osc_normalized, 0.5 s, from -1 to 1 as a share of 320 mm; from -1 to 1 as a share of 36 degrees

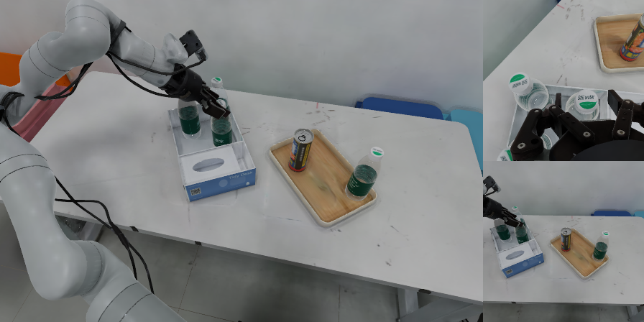R 509 195 180, 56 -31 -77, -48 -88 0, 66. Camera 17 -214 767, 50 35 -80, 56 -83 -1

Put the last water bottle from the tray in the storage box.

[0.039, -0.187, 0.195, 0.000, 0.002, -0.002, -0.56]
